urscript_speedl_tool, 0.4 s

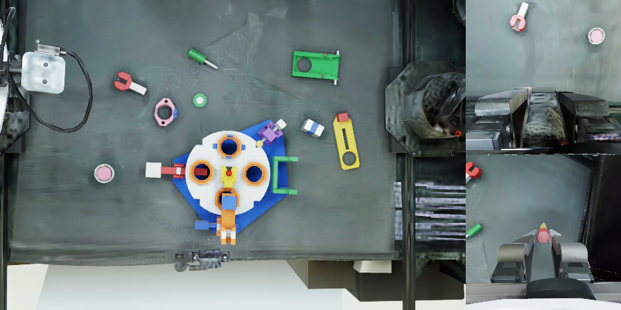R -30 669 377, -62 79 7, -24 -27 93, 16. L -287 611 115, 8 100 0, 0 0 -100, 26. Camera 852, 6 100 3, 100 -6 0

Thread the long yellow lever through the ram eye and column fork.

speedl(in_tool([0.002, -0.015, -0.001, 0.08, 0.02, 0.09]), a=5) # right
rq_move(255) # right
speedl(in_tool([0.000, 0.000, 0.000, 0.00, 0.00, 0.00]), a=5) # left
rq_move(150) # left
